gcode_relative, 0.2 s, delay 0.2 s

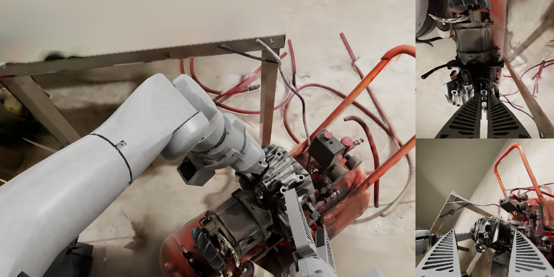R 588 64 702, 91 19 -37, -21 -56 -80, 118. L 694 168 680, 30 -30 -91, 71 70 0, 11. Camera 363 142 1353, 47 19 -86, 21 -97 -10

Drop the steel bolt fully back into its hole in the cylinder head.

T1 G91 G1 X0.0 Y0.0 Z0.0 A0.0 B0.0 C0.0 S120.0
T2 G91 G1 X-0.1 Y-0.3 Z-1.4 A0.0 B0.0 C0.0 S5.4
